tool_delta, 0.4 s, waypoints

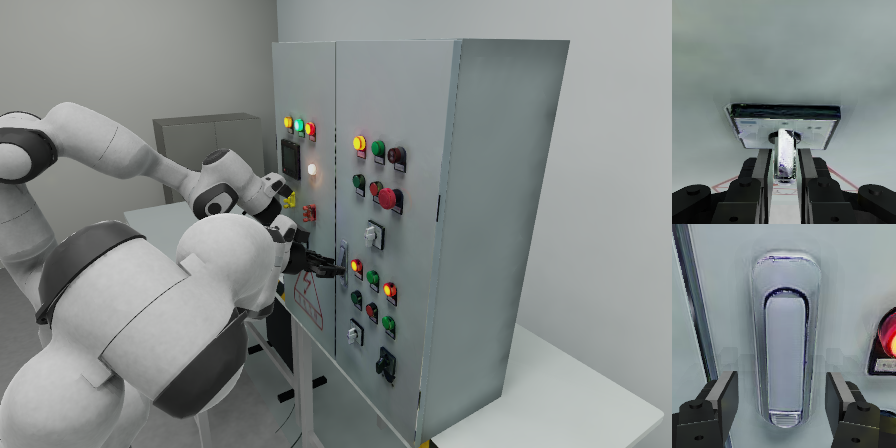R -6 494 926, 77 42 48, 53 0 -85, 45. L -117 499 1108, 52 79 31, 54 -3 -84, 13. Camera 835, 0 38 92, 100 0 0

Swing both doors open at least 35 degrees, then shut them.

R498502499499499501458 L500500500500500500487
